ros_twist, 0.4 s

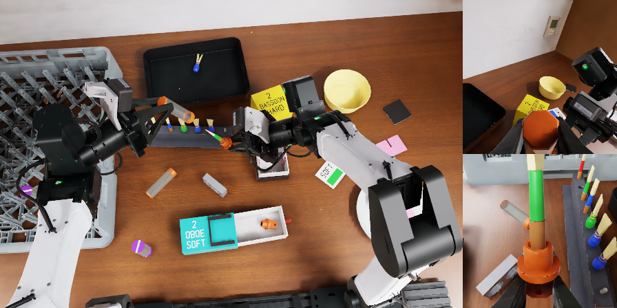R 343 -12 137, 7 87 -49, 100 -8 1, 19. L 363 116 298, 55 -83 -12, -77 -56 31, 21. Camera 21 11 915, 36 -2 -93, -8 -100 -1

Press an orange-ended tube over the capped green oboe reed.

right_twist: {linear: {x: 0.000, y: 0.000, z: 0.000}, angular: {x: 0.00, y: 0.00, z: 0.00}}
right_gripper: {position: 0.015}
left_twist: {linear: {x: 0.001, y: -0.019, z: -0.025}, angular: {x: 0.01, y: 0.01, z: -0.01}}
left_gripper: {position: 0.000}
